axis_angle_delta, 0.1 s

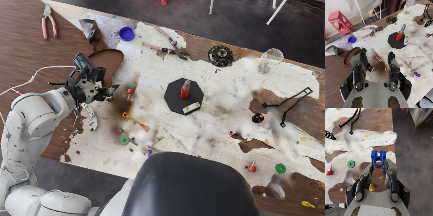R 250 -606 91, 81 -4 -59, -14 -98 -14, 28. L 420 269 262, 76 -48 -44, -56 -83 -7, 56. Camera 159 27 868, 31 7 -95, 22 -98 0

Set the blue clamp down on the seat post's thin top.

right position: -0.9 1.4 1.3; rotation: 0.78 0.63 -0.02 4.9; gripper: 0.0
left position: -1.0 -2.1 -0.7; rotation: -0.01 -0.48 -0.87 6.0; gripper: 5.5
